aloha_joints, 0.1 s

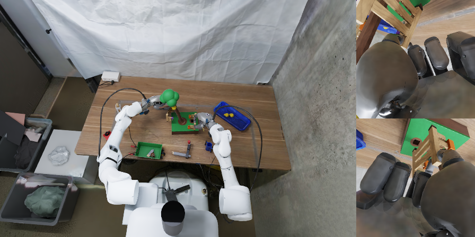R joints -57 -17 -11 -131 -63 -13 59, 506 -69 186, 5 36 -93, -100 5 -3, 10, tips -25 -156 231, -23 -173 231, -7 -141 131, 15 -145 126, 32 -145 125. L joints 21 32 31 -60 7 -27 -30, 645 103 165, -7 -73 -68, 99 -10 1, 10, tips -44 152 234, -44 168 234, -17 134 146, 1 139 144, 16 149 121. Camera -128 5 1299, 51 3 -86, 8 -100 2
[0.362, 0.566, 0.540, -1.053, 0.115, -0.476, -0.519, 0.10, -0.044, 0.152, 0.234, -0.044, 0.168, 0.234, -0.017, 0.134, 0.146, 0.001, 0.139, 0.144, 0.016, 0.149, 0.121, -1.000, -0.297, -0.200, -2.286, -1.100, -0.219, 1.028, 0.11, -0.025, -0.156, 0.231, -0.023, -0.173, 0.231, -0.007, -0.141, 0.131, 0.015, -0.145, 0.126, 0.032, -0.145, 0.125]

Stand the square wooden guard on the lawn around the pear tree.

[0.364, 0.565, 0.542, -1.056, 0.115, -0.474, -0.518, 0.00, -0.044, 0.152, 0.234, -0.044, 0.168, 0.234, -0.017, 0.134, 0.146, 0.001, 0.139, 0.144, 0.016, 0.149, 0.121, -0.955, -0.247, -0.222, -2.205, -1.138, -0.278, 0.998, 0.00, -0.025, -0.156, 0.231, -0.023, -0.172, 0.231, -0.007, -0.141, 0.131, 0.015, -0.145, 0.126, 0.032, -0.144, 0.125]
